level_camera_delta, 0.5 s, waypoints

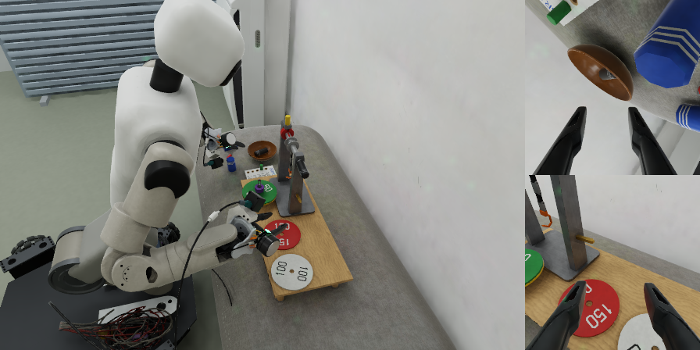R 29 624 557, 69 28 67, 69 0 -72, 46. L -83 754 1013, 74 56 36, -67 59 46, 33. Camera 827, 0 66 75, 100 0 0

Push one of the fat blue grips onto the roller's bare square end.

R500500500500500500500 L457504478528546518501
